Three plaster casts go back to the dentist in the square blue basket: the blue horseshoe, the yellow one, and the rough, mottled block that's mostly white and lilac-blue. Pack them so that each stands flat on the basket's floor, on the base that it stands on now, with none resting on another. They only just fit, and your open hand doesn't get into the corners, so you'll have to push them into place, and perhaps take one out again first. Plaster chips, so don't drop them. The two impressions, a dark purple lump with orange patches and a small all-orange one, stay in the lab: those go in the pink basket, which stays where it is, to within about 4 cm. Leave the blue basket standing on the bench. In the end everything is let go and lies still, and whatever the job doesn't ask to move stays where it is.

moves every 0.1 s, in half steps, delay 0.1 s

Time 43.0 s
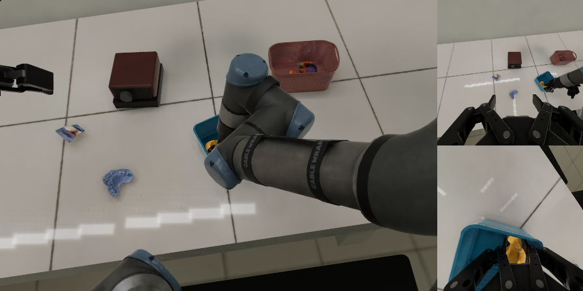C560 R494712359481598491434481428042 L416615343502588547600498499088

R499506497500502500506
R501504498500502500506
R500502500500500500506
hold
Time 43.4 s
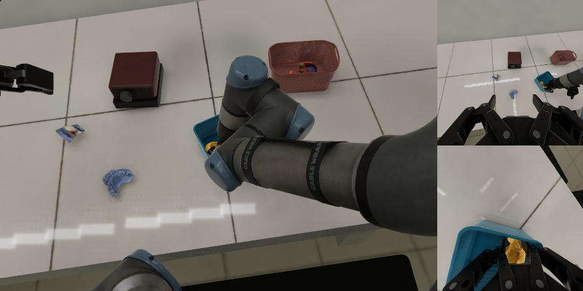C560 R494713359481598491433481428048 L416615343502588547600498499088

hold
hold
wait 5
R502454504
R506408506
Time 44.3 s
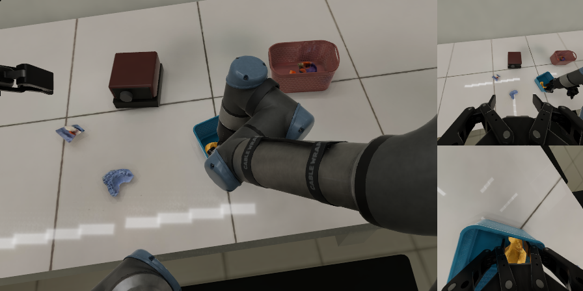C560 R494713359482598491433481428047 L416615343502588547600498499088

R532374505499500502540
R557356501500500504540
R590360496499500509540
R615368492500500512540
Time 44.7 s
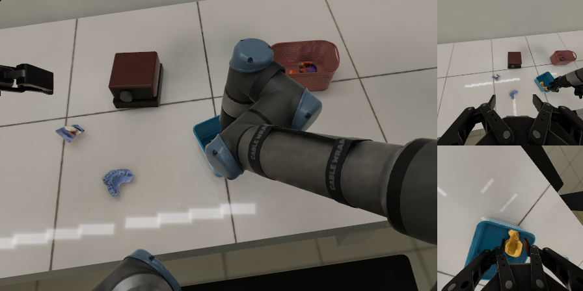C560 R499698359481598491434480428061 L416615343502588547600498499088

R633376489501500514526
R608410488501500510512
R613412489500502512500
R618412487500502512500
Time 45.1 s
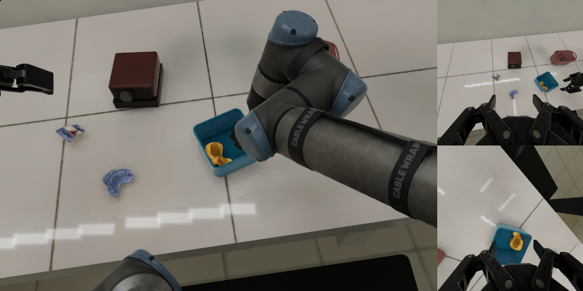C560 R511686359476597491435477428087 L416615343502588547600498499088

R632404488499500513500
R641396487501500514500
R649392486501500514500
R613418489500500512500
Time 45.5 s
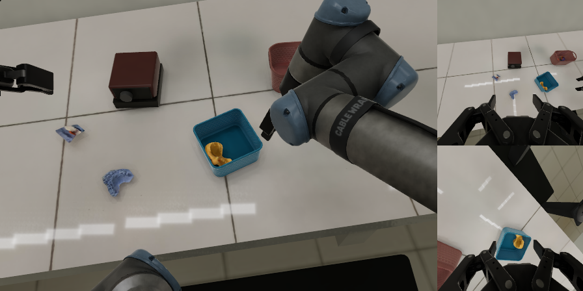C560 R529673357471595491436473428087 L416615343502588547600498499088

R614414490500500512500
R617412489500500512500
R631402490501500514500
R640394489501500514500
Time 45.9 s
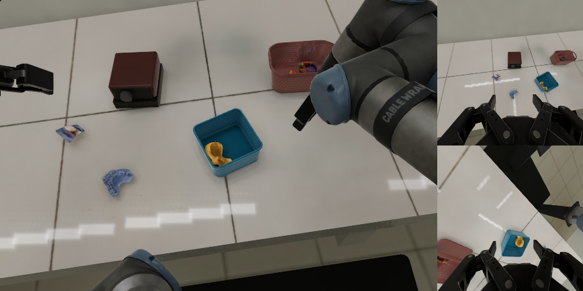C560 R543662356466594491437470428087 L416615343502588547600498499088

R648390488500500516500
R613414489500500512500
R614414490500500512500
R581438491501500510500
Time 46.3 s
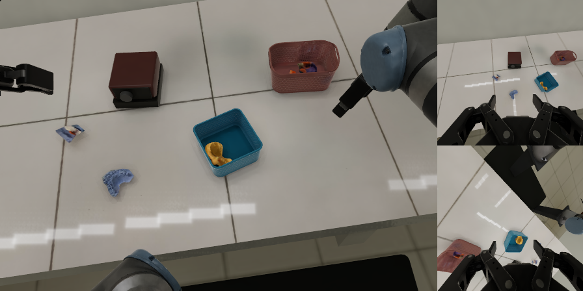C560 R559651355461591490439466428087 L416615343502588547600498499088

R557456493501500505500
R533474496
R515486497
R505492499
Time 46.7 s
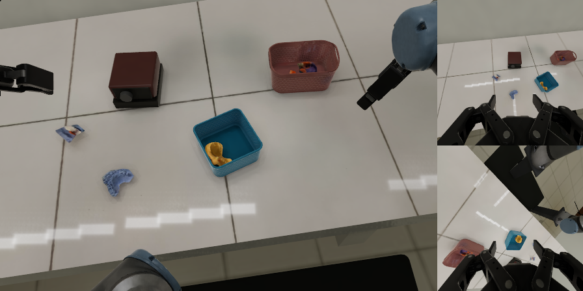C560 R566646355459591491440465428087 L416615343502588547600498499088

R503496499
hold
hold
hold
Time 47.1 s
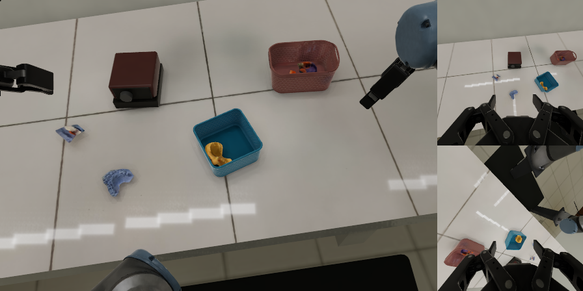C560 R566645355459591491440465428087 L416615343502588547600498499088

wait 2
L498508503
L489534512496504502500
L478574526493508505500
L468622539486514508500
L465672549482518511500
L467716553477524512500
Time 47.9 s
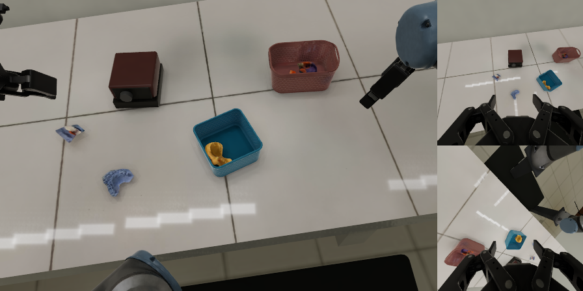C560 R566645355458591491440465428087 L414622346502589545600500496088

L479754548475528516500
L488704532479522513500
L502720520478524515500
L517730503477526517500
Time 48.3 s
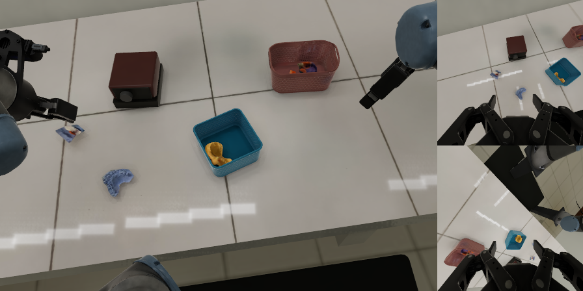C560 R566645355458591491440465428087 L410649352501593536599504486088

L530750487474528517500
L541754468473530519500
L549740452474530517500
L550710441477528517500
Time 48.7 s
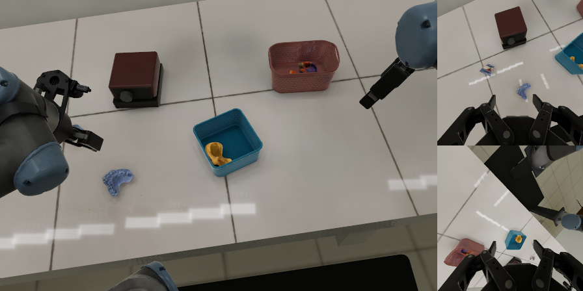C560 R566645355458591491440465428087 L414681351497597525596510472088

L547670439480524514500
L536622449487518511500
L525578464491512508500
L515544478495508504500
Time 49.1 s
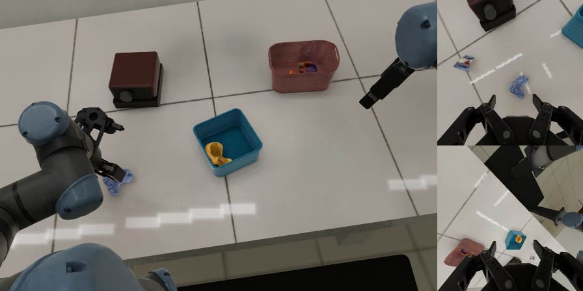C560 R566645355459591491440465428087 L419701344494598518592512463088

L507522488
L504512493
L502506497
hold
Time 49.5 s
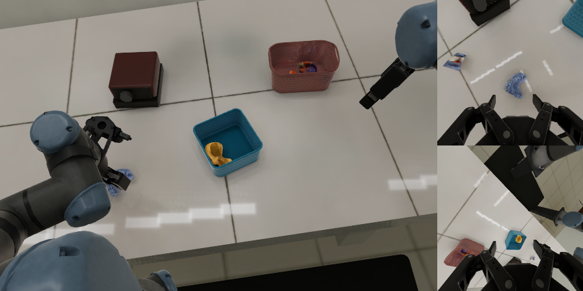C560 R566645355459591491440465428087 L420703343493598517591513461088

hold
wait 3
L499510502
L498522503
L499534506
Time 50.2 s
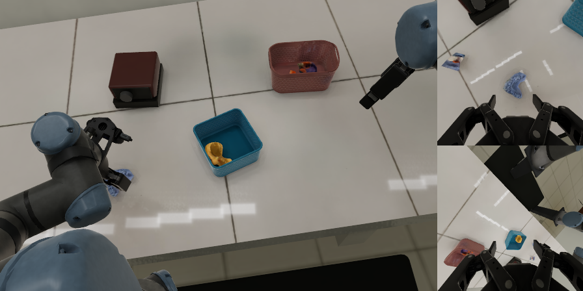C560 R566645355459591491440465428087 L420704343493598517591513461088

L498542508
L498546508500498500500
L498548508
L498548508
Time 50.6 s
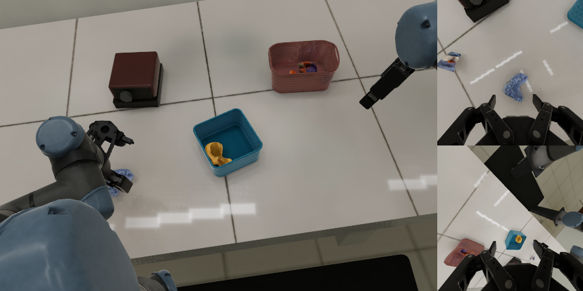C560 R566645355459591491440465428087 L420709343493598517591513461088

L498548508
L499538506
L500524504
L501512503
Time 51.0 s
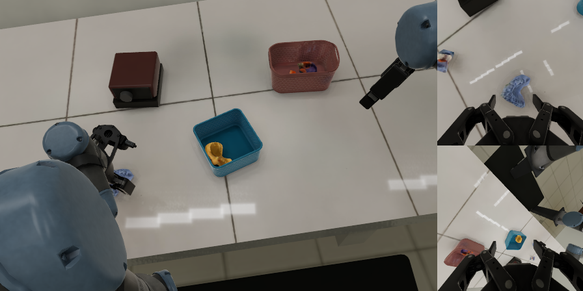C560 R566645355459591491440465428087 L420715344493598517591513461088

L500506500500498500460
L500502500500498500460
L500500500500498500460
hold
